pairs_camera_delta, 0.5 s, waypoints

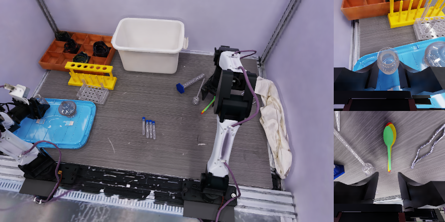R 195 -49 950, 0 53 85, 76 55 -35, 50. L -560 -32 934, 29 -61 74, 95 28 -14, 45. Camera 828, 0 -53 -85

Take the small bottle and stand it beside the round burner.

R: position x=+0 y=+0 z=+0 grip=+1 | L: position x=+9 y=+13 z=+7 rotation rx=-0.2 ry=+2.0 rz=-0.1 grip=-45
